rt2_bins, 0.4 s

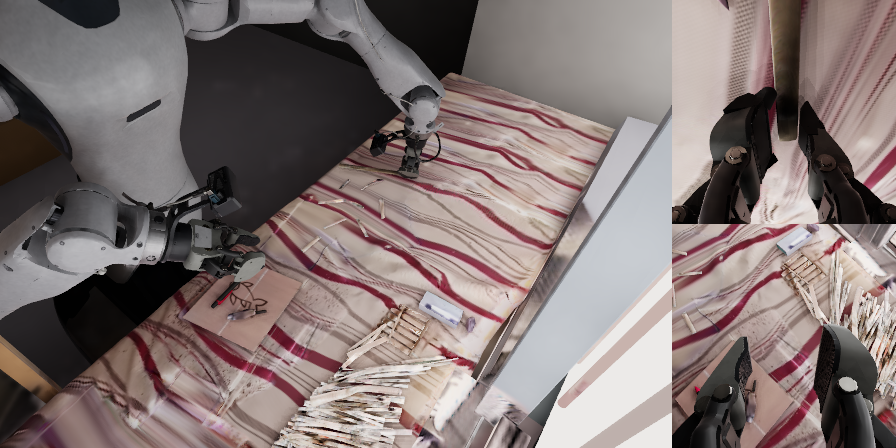R 404 -37 315, 49 71 -51, 81 -59 -3, 45. L 336 602 20, -7 1 -100, -43 90 4, 15. Camera 773 -302 859, -42 53 -74, 78 62 0

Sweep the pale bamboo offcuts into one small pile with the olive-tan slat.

0 128 128 128 128 128 128 158 129 128 128 129 129 126 255
